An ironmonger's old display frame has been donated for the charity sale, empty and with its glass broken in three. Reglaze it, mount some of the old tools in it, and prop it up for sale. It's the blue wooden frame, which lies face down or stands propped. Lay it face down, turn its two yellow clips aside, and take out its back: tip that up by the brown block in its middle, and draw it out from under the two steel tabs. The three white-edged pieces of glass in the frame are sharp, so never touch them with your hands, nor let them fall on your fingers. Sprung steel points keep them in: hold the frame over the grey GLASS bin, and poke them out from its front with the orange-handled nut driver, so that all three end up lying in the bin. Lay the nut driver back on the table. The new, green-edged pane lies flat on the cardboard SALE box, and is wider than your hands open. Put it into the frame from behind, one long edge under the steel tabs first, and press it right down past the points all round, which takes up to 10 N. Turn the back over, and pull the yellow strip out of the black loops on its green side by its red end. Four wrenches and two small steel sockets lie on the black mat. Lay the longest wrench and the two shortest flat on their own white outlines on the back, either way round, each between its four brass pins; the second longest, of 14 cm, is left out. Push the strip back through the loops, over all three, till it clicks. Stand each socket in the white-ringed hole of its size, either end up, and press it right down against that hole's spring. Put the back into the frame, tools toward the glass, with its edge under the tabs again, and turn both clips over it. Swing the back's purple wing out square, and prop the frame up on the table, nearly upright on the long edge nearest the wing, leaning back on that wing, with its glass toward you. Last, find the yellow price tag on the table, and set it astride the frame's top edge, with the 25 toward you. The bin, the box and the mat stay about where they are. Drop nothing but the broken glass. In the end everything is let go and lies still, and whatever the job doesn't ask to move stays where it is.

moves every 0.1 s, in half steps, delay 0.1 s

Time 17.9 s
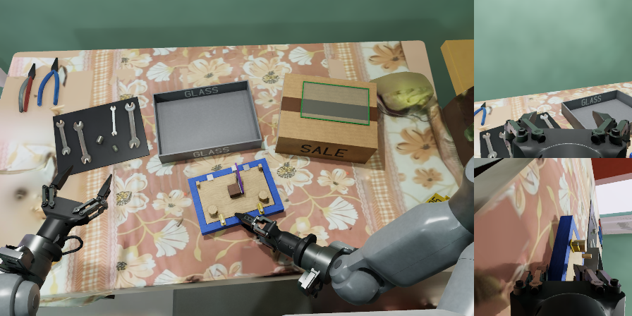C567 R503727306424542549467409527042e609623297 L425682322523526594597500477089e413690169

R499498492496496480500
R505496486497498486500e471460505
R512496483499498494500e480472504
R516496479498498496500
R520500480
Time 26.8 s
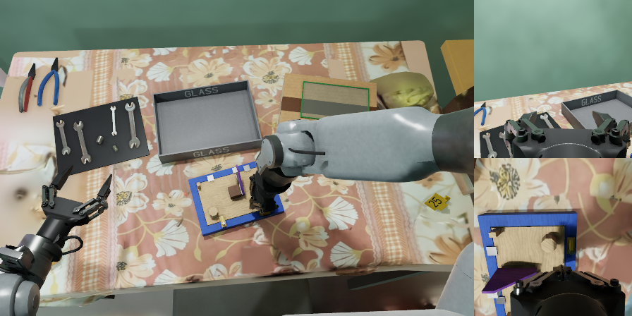C567 R512724312477597491530498405000e584582291 L425682322523526594597500477089e413690169

R448502481e490524519
R455502484
R459504488
R459502486
R467502487e495520514
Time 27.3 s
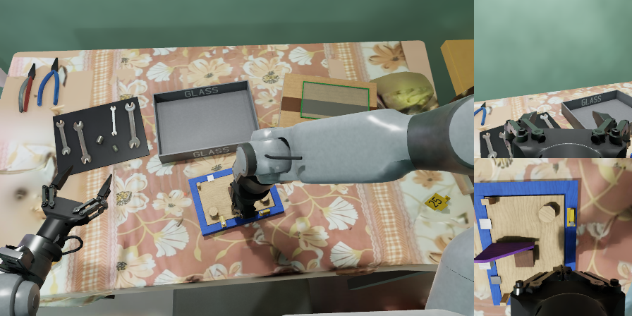C567 R501725308478597491530498405000e579586295 L425682322523526594597500477089e413690169

R473502491e501522514
R471500491
R473498493
R471498491
R474498481
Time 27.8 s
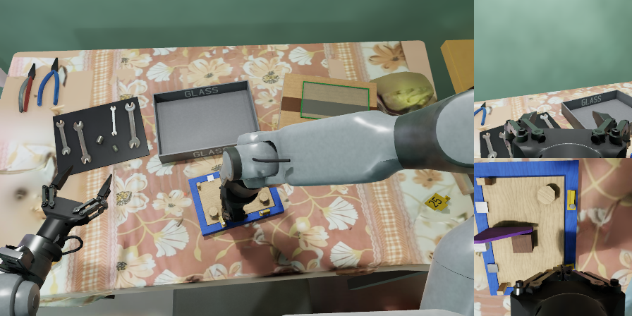C567 R495725306478597491530498405000e577589297 L425682322523526594597500477089e413690169

R478498474
R489500471
R494500475
R497500486
R497500492
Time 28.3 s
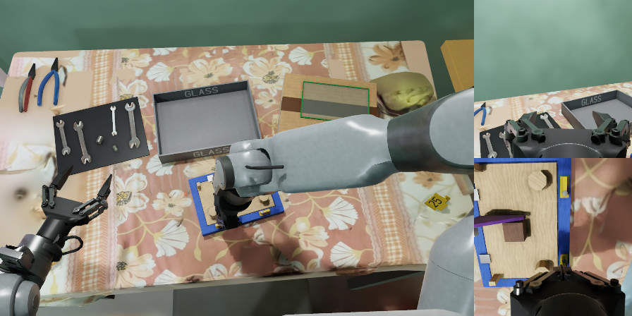C567 R493725303477597491531499405000e576589297 L425682322523526594597500477089e413690169

R496486504
R494472516
R496462522
R498458522
R508468541
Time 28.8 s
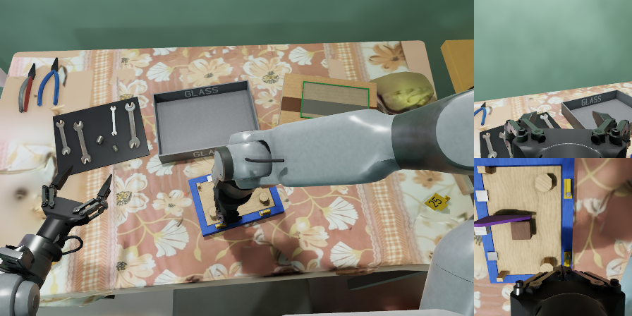C567 R493721305478597490531497405000e576587296 L425682322523526594597500477089e413690169

R518480564
R527490575
R527492573
R527490573
R527492573
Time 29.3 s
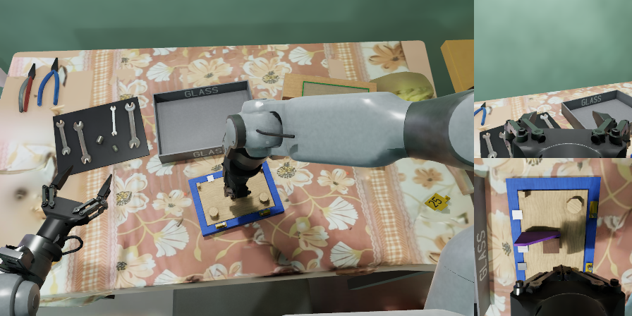C567 R498716319478597490532498405000e579586295 L425682322523526594597500477089e413690169

R519498554e517520510
R511506535e517524512
R518506518
R535504515
R545512514
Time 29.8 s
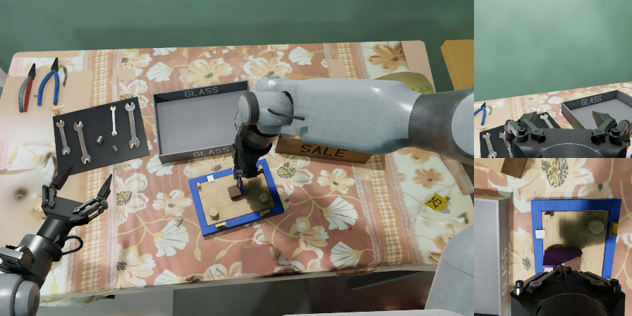C567 R504717329478597491531498405000e582590296 L425682322523526594597500477089e413690169

R549520517
R539528512
R533534509
R520528504
R512522501
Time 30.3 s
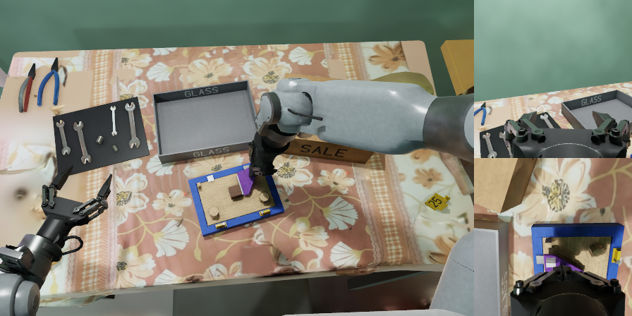C567 R513722333478597491531498405000e587592296 L425682322523526594597500477089e413690169

R502512500
R500506500
R488482497e504496496
R478460494e501484490
R464464482
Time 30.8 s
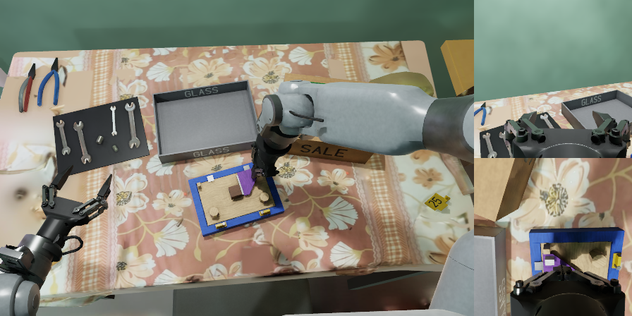C567 R514723332478597490530497405000e588593297 L425682322523526594597500477089e413690169

R462482476
R465494468
R478496482
R479496484
R481496486
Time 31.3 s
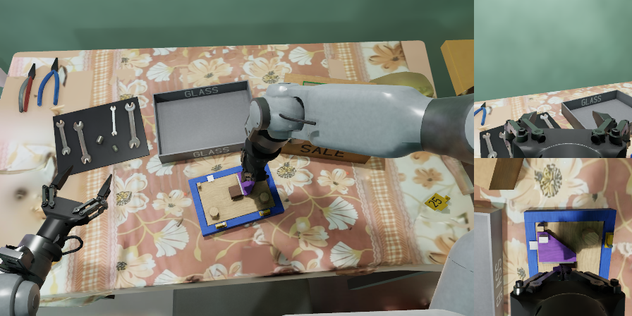C567 R508719328478597491530498405000e586591296 L425682322523526594597500477089e413690169

R480496482
R483496488e502504502
R485496488e502506502
R485498488
R487498491
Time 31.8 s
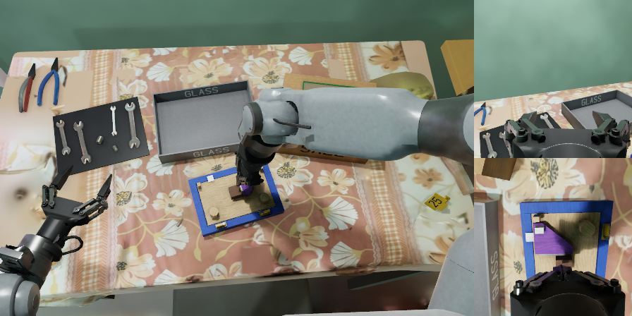C567 R505719325478597491531498405000e586591297 L425682322523526594597500477089e413690169

R487498491
R487498489
R491500491
R492500495
R494498497
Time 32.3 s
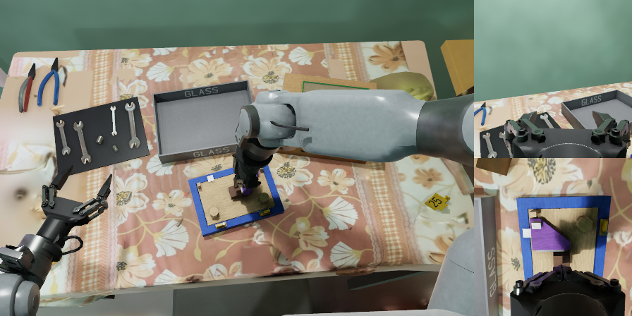C567 R503719324478597491531498405000e585592297 L425682322523526594597500477089e413690169

R494498497
R494498497
R494498497
R494498497
R496498498
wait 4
R500500500500500500540
R500500500500500500540
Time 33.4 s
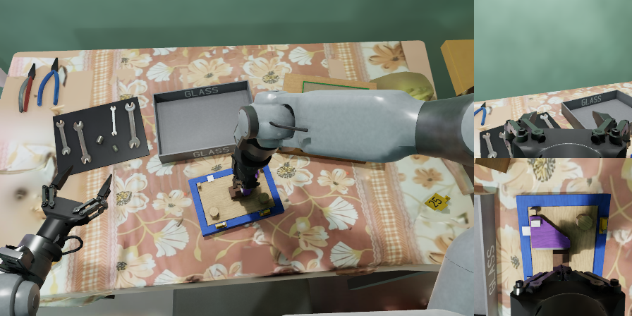C567 R502719323477597491531498405003e585591297 L425682322523526594597500477089e413690169

R500500500500500500539
R500500500500500500520
R500500500500500500507
hold
hold
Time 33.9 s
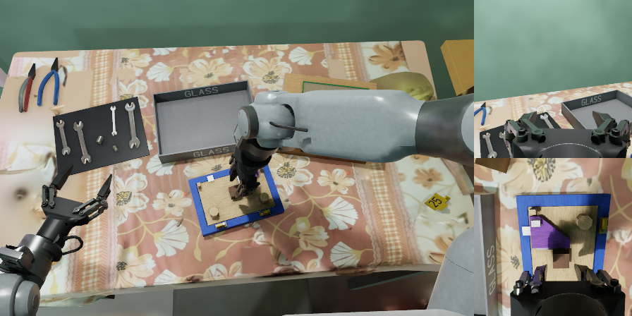C567 R502719323477597491531498405046e585592297 L425682322523526594597500477089e413690169

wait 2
R500510500
R500518500
R500520498
R502518498
R502516500
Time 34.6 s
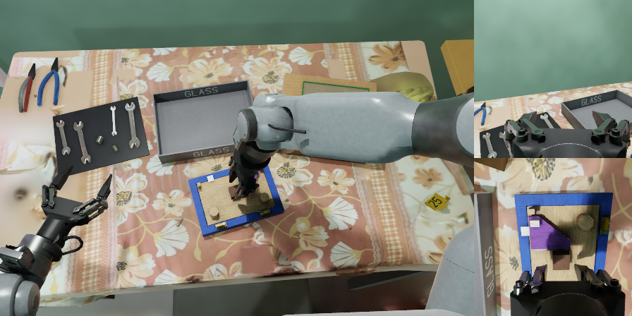C567 R502721323477597491531498405046e585593298 L425682322523526594597500477089e413690169

R502514500
R502514500
R502514500
R504514500
R504508500
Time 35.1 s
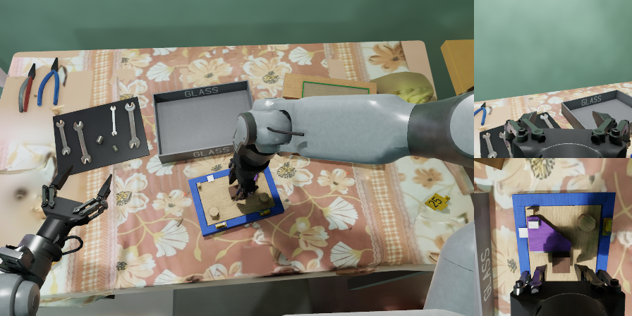C567 R502724323477597491531498405046e584594299 L425682322523526594597500477089e413690169

R504504500
hold
R502504500
R502504500
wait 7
R500500502500500500460
R500500502500500500460
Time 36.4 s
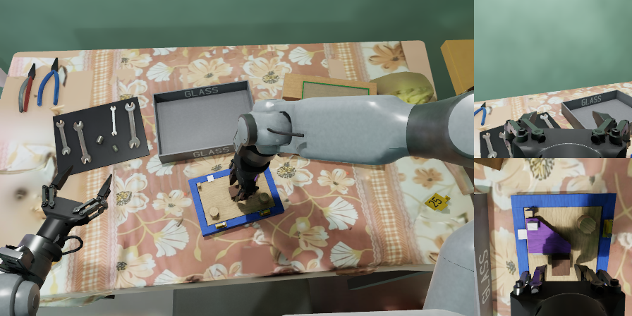C567 R502725323477597491531498405041e584595299 L425682322523526594597500477089e413690169

R500500500500500500465
R500500500500500500474
R500500500500500500474
R500500500500500500473
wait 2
R500494502488500497490
R500490502478500494490
R497488508475502491490
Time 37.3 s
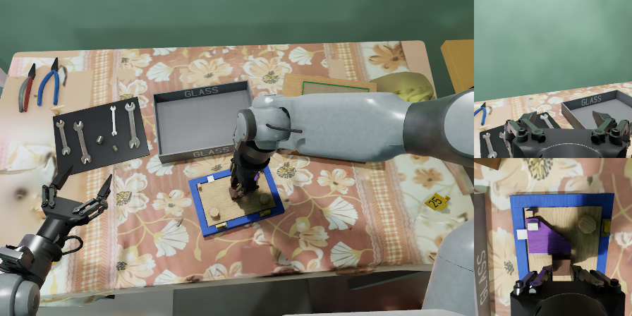C567 R503724322479597485531492405028e582596300 L425682322523526594597500477089e413690169

R497488512473502491490
R495490512473500491490
R495492512475500491490e461544524
R497496506486500495490e488536515
R496500498
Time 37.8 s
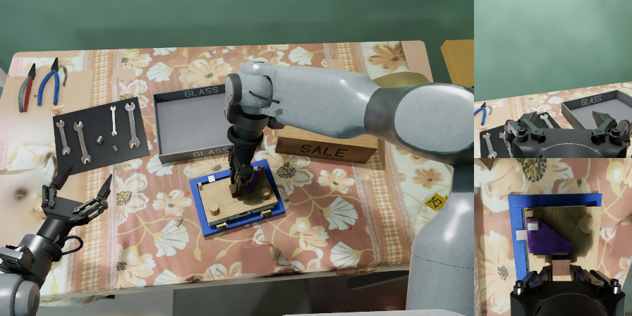C567 R503721323486592463530468410028e573601304 L425682322523526594597500477089e413690169

R499498488
R504498484
R504496484e520508500
R501494488e520510502
R499486490
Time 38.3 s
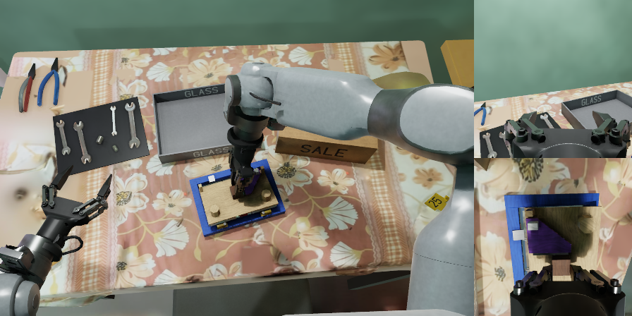C567 R503721322487592463530468410028e575603304 L425682322523526594597500477089e413690169

R499476490
R501462494506502503490
R499452494512502505490
R498434498519500508490
R498420502525500509490
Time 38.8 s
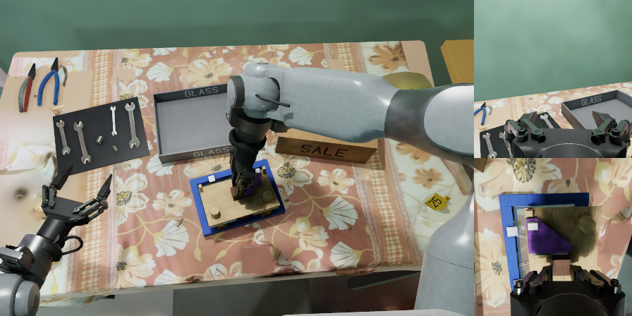C567 R504715320485594468530473408028e580599302 L425682322523526594597500477089e413690169

R496442504517500508490
R496472500506500505490e510474483
R500494500e497488494
hold
hold
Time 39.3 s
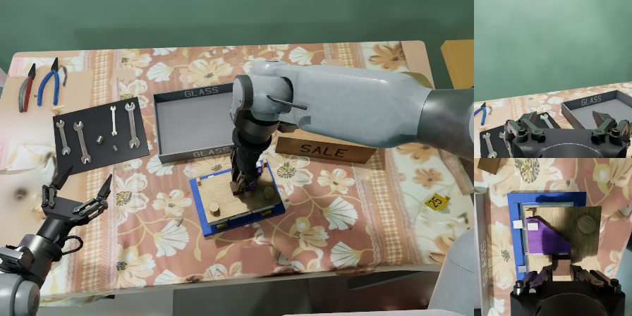C567 R504707320482596477531483406028e586592297 L425682322523526594597500477089e413690169

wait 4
R491494487487508507490e513518507
R474476459453526524490e548566519
R465440450417548544490e590624525
R477400484394562560490e619664512
R516374538393566570490e626672486
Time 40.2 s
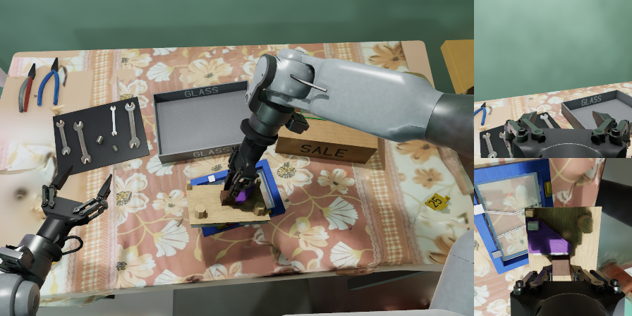C567 R497696310456573447519450415028e595605299 L425682322523526594597500477089e413690169

R558386580411560564490e612646467
R567430575446542543490e576596465
R538476538478520518490e534542481
R511494509493506505490
R500494500
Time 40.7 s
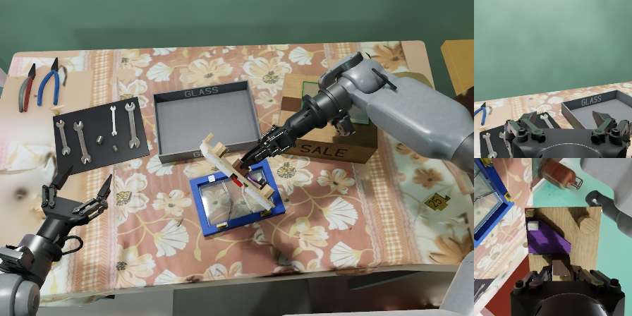C567 R505677321419519445519419444028e615630295 L425682322523526594597500477089e413690169

hold
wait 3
R498498498496502502490e502506498
R493498491489506511490e513522491
R486500483480514520490e526542482
R484504480471524525490e539560468
